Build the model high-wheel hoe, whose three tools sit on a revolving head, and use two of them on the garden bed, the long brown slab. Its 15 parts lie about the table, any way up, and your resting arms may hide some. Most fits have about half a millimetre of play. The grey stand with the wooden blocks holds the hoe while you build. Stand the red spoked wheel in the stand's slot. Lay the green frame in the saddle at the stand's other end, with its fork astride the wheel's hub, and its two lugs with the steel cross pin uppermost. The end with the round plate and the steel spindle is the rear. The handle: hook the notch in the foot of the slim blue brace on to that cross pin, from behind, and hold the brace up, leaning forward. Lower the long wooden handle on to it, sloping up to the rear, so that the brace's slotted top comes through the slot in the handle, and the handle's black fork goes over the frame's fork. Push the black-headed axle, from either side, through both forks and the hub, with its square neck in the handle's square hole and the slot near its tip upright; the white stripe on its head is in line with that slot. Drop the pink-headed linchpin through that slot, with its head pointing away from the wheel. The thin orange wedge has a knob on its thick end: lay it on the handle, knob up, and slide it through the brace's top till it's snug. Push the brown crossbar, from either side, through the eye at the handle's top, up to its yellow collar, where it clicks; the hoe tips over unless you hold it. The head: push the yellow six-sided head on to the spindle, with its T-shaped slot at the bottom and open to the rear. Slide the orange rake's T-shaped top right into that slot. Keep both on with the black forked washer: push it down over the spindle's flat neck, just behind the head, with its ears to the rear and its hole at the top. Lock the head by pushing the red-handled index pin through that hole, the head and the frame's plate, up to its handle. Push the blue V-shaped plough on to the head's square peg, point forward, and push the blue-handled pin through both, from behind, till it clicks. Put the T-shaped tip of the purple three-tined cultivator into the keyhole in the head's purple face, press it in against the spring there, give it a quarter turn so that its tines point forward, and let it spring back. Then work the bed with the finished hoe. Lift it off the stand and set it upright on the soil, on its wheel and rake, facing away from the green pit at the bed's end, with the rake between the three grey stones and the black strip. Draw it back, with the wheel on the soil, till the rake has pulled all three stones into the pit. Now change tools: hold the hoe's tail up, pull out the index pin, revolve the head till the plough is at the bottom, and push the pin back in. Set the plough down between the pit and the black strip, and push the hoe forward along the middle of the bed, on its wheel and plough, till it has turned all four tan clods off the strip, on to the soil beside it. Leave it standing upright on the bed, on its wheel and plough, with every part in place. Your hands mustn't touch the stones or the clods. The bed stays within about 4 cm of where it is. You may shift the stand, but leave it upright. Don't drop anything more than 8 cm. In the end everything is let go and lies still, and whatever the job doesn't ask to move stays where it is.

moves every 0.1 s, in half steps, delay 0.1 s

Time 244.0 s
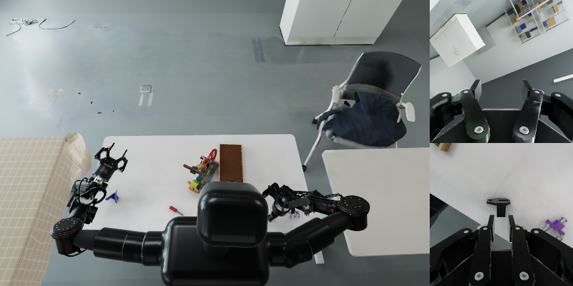C557 R576802335499600501421500439023e618700309 L394746408532500595420447527061e381711296

R498530495
R498518495e491496518
R499516497e490492520
R501514503
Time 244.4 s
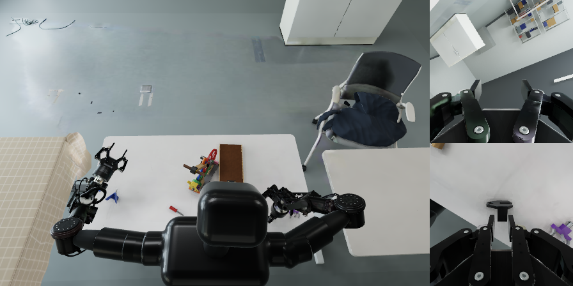C557 R576807334499600500421499439023e617701312 L394746408532500595420447527061e381711296

R499516502
R498516499
R499516497
R499516497e490498515
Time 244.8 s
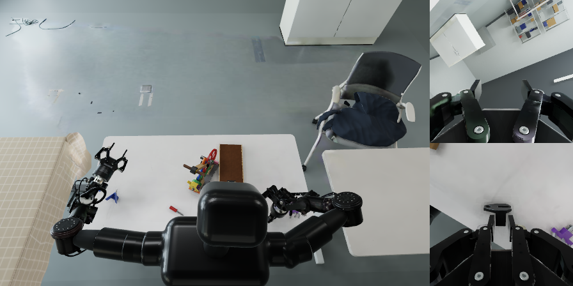C557 R576810335499600501421500439023e616702314 L394746408532500595420447527061e381711296

R499512497e489494517
hold
hold
hold
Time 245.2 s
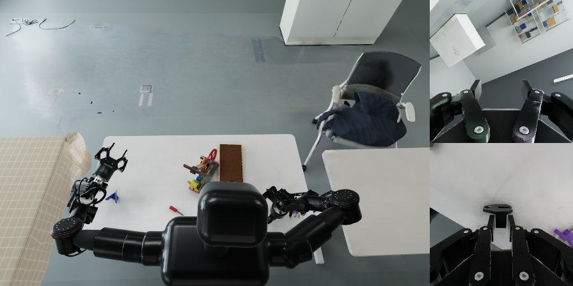C557 R576812335499600501421500439023e615701316 L394746408532500595420447527061e381711296

hold
R498500499500500500478
R498500499500500500478
R500500500500500500486
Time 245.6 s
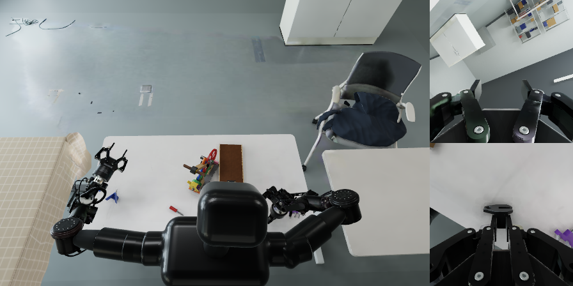C557 R576812335499600501421499439015e615701315 L394746408532500595420447527061e381711296

R500500500500500500486
R500500500500500500486
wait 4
R500474500
R500446500
R464448514499508515490
R429460523500516531490
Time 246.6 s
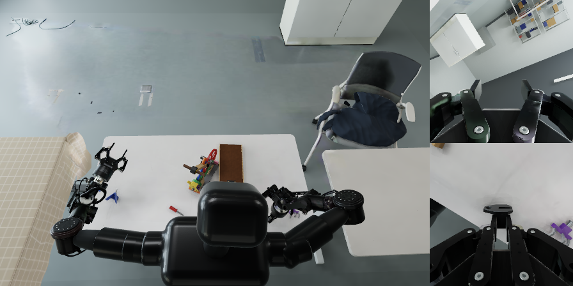C557 R574806334496600499420497440015e616698314 L394746408532500595420447527061e381711296

R408472529500524542490
R399480529498526546490
R398484526495526547490
R397484524495526547490
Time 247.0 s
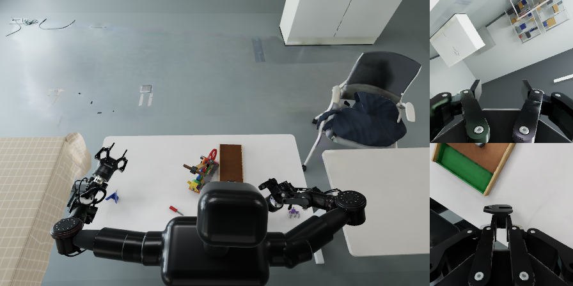C557 R553799340466594501416470455015e616698313 L394746408532500595420447527061e381711296

R398486526495526547490
R396486523495526547490
R397486524495526547490
R397486521494526548490
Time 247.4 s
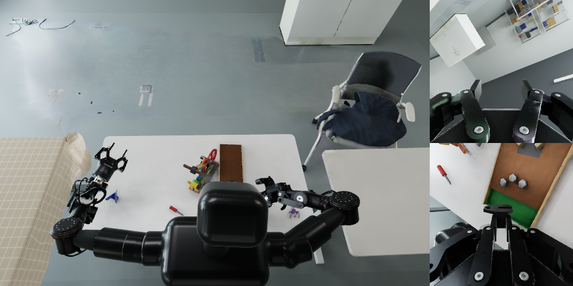C557 R530794347436576509425440472015e615706315 L394746408532500595420447527061e381711296

R396486523494526548490
R397486521494526548490
R397486521494526548490
R397488519495526547490
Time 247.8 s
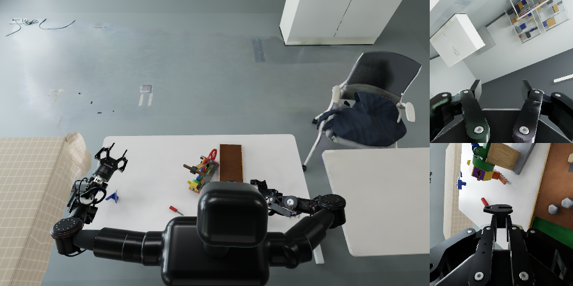C557 R507789353415549522448416486015e609720317 L394746408532500595420447527061e381711296

R398486522495526547490
R397486524494526548490
R399486525494526548490e416606471
R403488522493524546490e404602460
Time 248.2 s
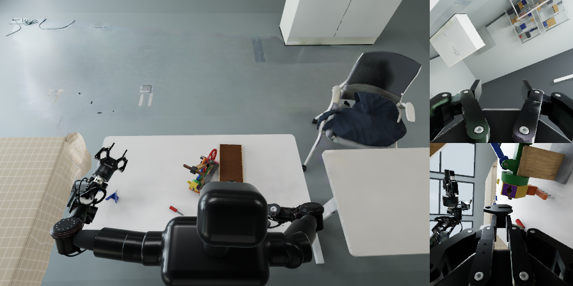C557 R486784359409517538479402495015e597739317 L394746408532500595420447527061e381711296

R433498523495520533490
R460508523497514521490
R491518527497508510490
R509524527
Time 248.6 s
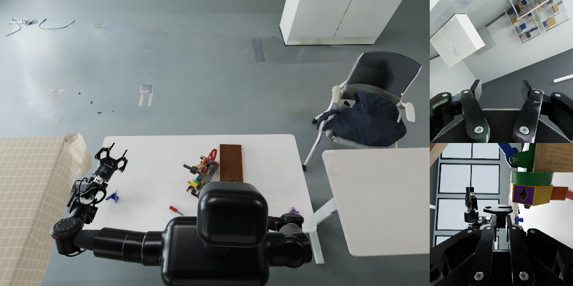C557 R474783364412499548501400499015e582753312 L394746408532500595420447527061e381711296

R511518519
R502504505e497506492
Re500506491
hold
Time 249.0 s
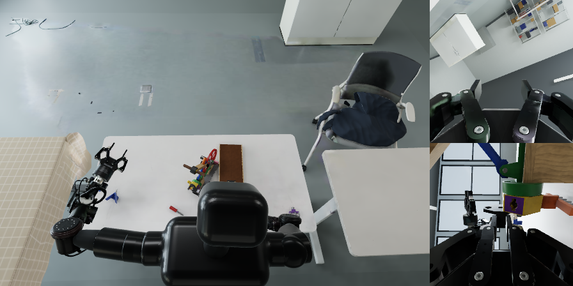C557 R475785367413498549501400499015e580754311 L394746408532500595420447527061e381711296

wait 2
R502502501
R502504501
R502506501
R502508501
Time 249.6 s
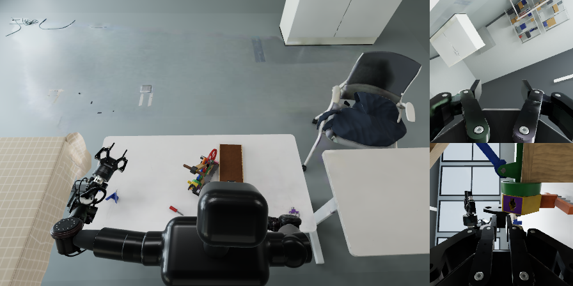C557 R475786367413499549501400500015e580754311 L394746408532500595420447527061e381711296

R502510501
R500512500e493510483
R502512501e493512483
R502510501
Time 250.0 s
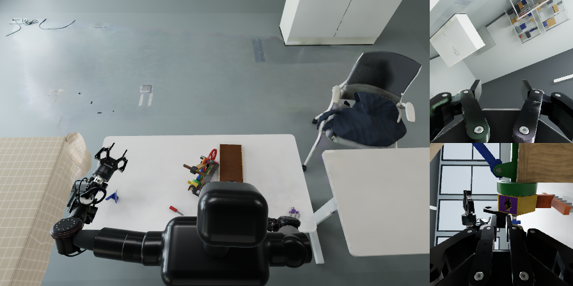C557 R475787367413499549501400499015e578755309 L394746408532500595420447527061e381711296

R502508501
R502510501
R502508501
R502504501
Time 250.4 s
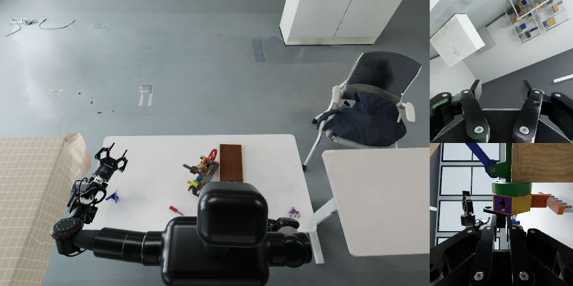C557 R475789367413498549502400500015e577756308 L394746408532500595420447527061e381711296

hold
hold
R502508501
R502514501
R502514501
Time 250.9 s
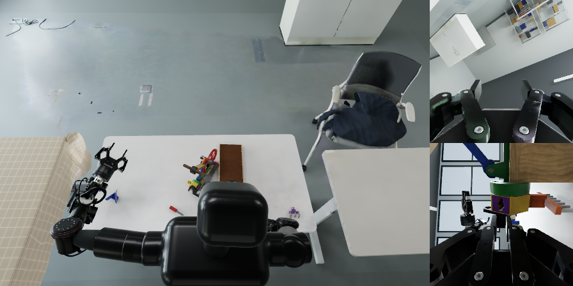C557 R475790367413498549502400500015e576756308 L394746408532500595420447527061e381711296

R502514501
R500514500
R502512501
R502506501
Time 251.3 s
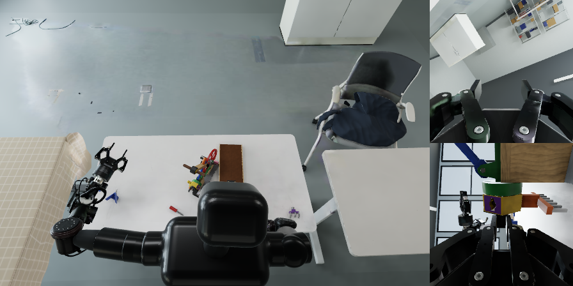C557 R475792367413498549502400500015e575757308 L394746408532500595420447527061e381711296

Re498506490
Re499506488
hold
hold
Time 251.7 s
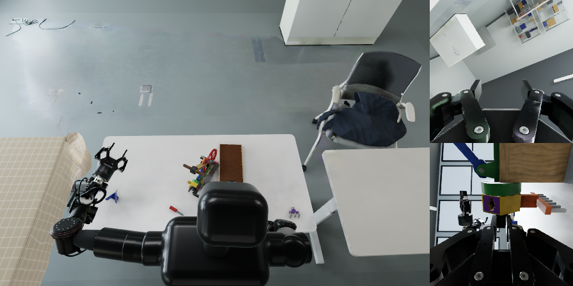C557 R475792367413498549502400499015e574757307 L394746408532500595420447527061e381711296

hold
hold
R500502500498500499514
R500502500498500499509
R502502501500500500506
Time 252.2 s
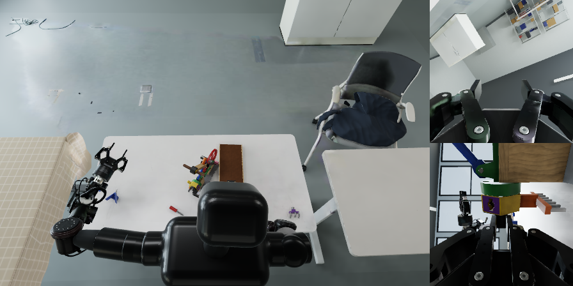C557 R475793367413499549501400500020e574757307 L394746408532500595420447527061e381711296

hold
R498496499
R498496499
R498496499
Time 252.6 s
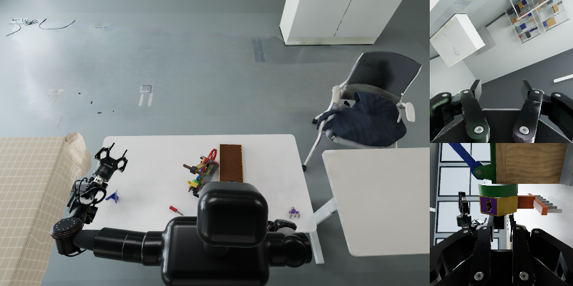C557 R475793367413499549501400500024e575757307 L394746408532500595420447527061e381711296

R498496499
R498496499
R498496499
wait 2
R522488486 L509510500496502518471
R546478473 L519522498493506537471
R577480488504506491500 L528524498495512551482
R590478506511510486500 L534526499498516559500
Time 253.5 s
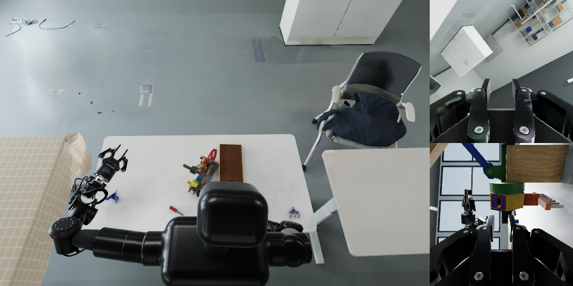C557 R482789365413499549501400499024e582756304 L397750407534510593432434532034e381709296

R601478531519516480500e570474465 L544526497503522562500
R604484546521520475500e559476466 L552530494504526560500
R609484555521524475500 L560536487504532555500
R605484553521522475500 L567540481505538554500
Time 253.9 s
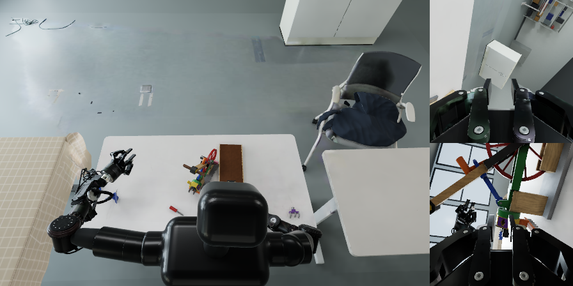C557 R502785372420504560484402486024e596750299 L407759405543527587476411539032e381706297

R604484552521520475500 L569548478506540552500
R605482553521522475500 L570552474505542549500
R605482553522522473500 L564554469503544548500
R605484553520520472500 L559554464504546546500
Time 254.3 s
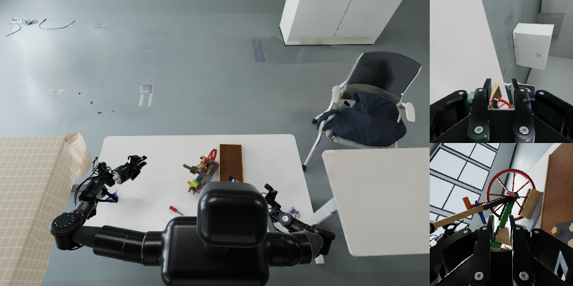C557 R524782383431507572463411474024e605743297 L420771399553543572524410536032e382707300

R607484554521522475500e519484485 L548550461507548546500
R606480556523522476500e513490486 L542548460507550546500
R610486553519522474500 L533540460508550544500
R610484553522522473500 L528536460511550541500
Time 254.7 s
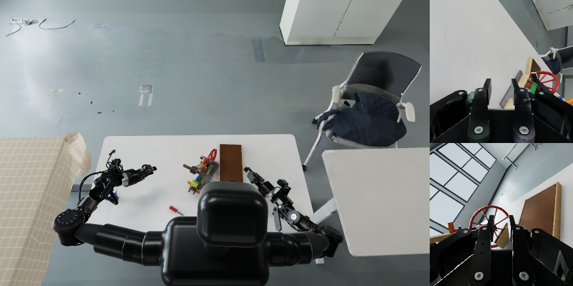C557 R545778395444507583443424468024e609740295 L428782390558561554565425516032e383708303

R605482553522522473500 L525530461513552537500
R602482551521520475500 L529528458513554537500e505488518
R584482543517516479500 L533524458516556532500e506488521
R566486534514514485500 L536518457515558529500
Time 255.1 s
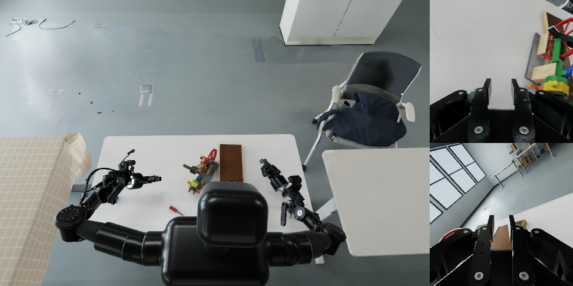C557 R566775405458502591426441467024e610738297 L433790381556574538583448479032e383707306

R548490525510510489500e492510503 L541520457514560527500
R537494520506508492500 L549520455512562521500
R522498509504506497500 L548520452510564520500
R506500501 L547520454510564520500
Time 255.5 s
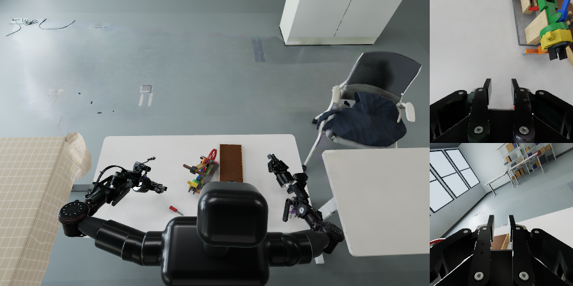C557 R575773410464499593420449469024e609739298 L440795371553582520572469438032e385707310

L544520455511564519500
L540520455511564519500
L532520458511564519500
L528518460511564519500e527476549
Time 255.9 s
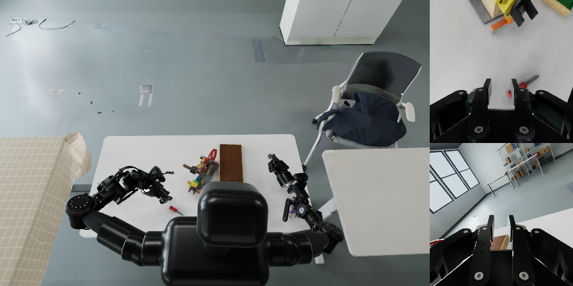C557 R576773411464499593420449469024e609739298 L446799363546588505544482412032e388708315

L522518464511564519500e533468551
L513514473515566520500
L511512477512562517500
Re495510493 L508510479510558516500
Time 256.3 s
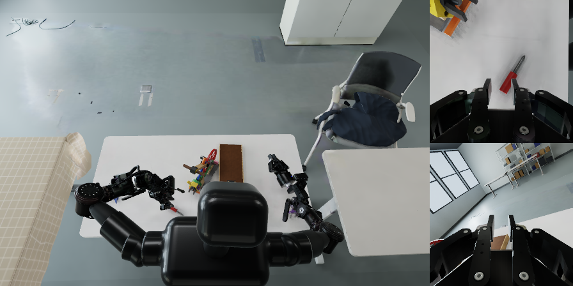C557 R576773410465499594420449469024e609739298 L450804355531595494494495400032e394703326

Re495510493 L503506484509548513500e536464540
L502504487506540510500e544452541
L495502496506534512500
L496500498506530510500
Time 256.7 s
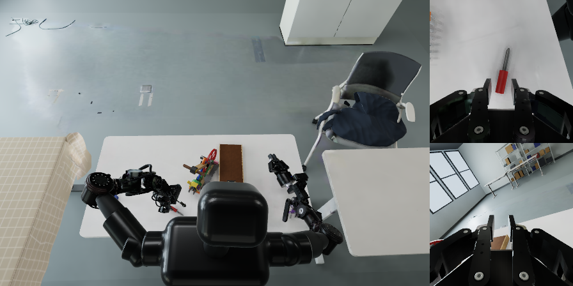C557 R576773411465499594420449469024e608740297 L451805352519598491462499408032e401697333

L499500497505524507500
L496500498504522506500
L498500499503512504500
hold
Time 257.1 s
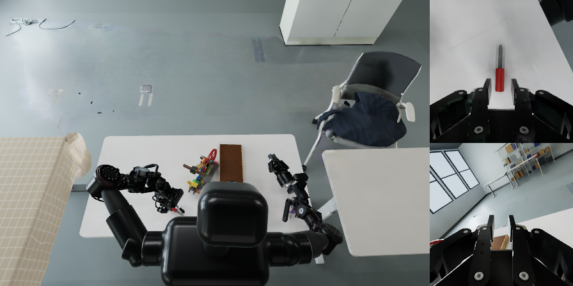C557 R576773411465499594420449469024e608740297 L450806352513599491447499415032e407692337

hold
hold
hold
Le523480511
Le546464520
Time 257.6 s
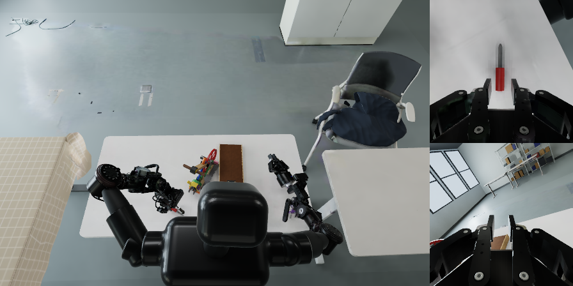C557 R576773411465499594420449469024e608740297 L450806351513599491447499415032e409691337

hold
L498498504
hold
hold
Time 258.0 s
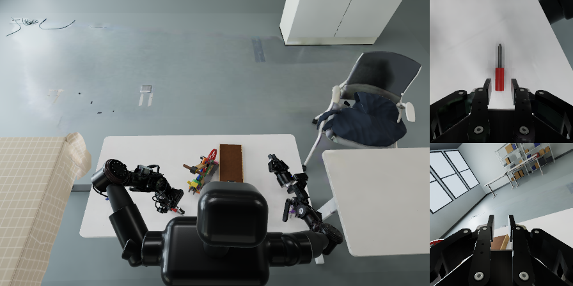C557 R576773411465499594420449469024e608740297 L450806351512599492447499415032e414687340

hold
L502514501
L504528502
L504530497
L504526497e536504517
L504520500e542496518
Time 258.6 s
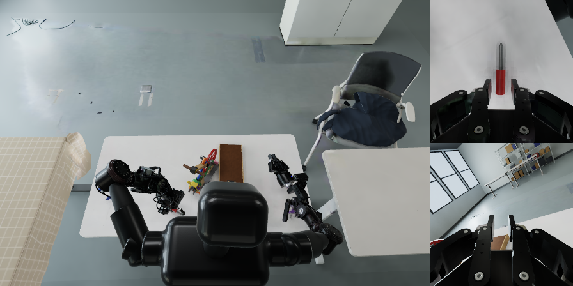C557 R576773411465499594420449469024e608740297 L451810352513599492447500415032e415690341

L497510501
L500508500
L502512501
L503514499e531502510
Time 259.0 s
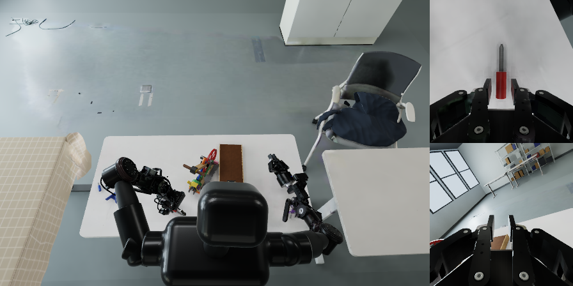C557 R576773411465499594420449469024e608740297 L451813352512599492447499415032e421690344

L503514499e534500512
L497512501
L500508500
hold
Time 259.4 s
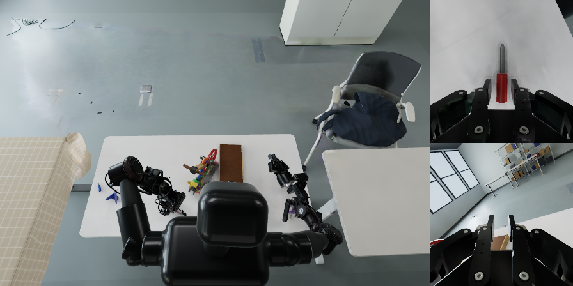C557 R576773411465499594420449469024e608740297 L451815352512599492447500415032e425691345

hold
hold
L500500500500498500468
L500500500500498500468
